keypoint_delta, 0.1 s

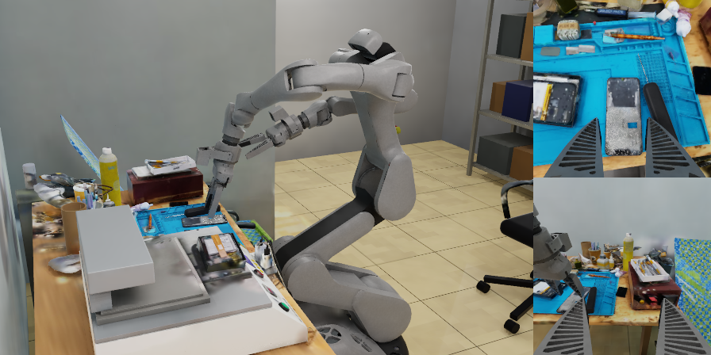R -88 636 2033, -88 35 -32, -35 0 94, 119. L -192 765 1785, -30 95 -7, -22 0 98, 76. Camera 814, 0 34 94, 100 0 0

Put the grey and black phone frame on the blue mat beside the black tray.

L498502501498499505499499496
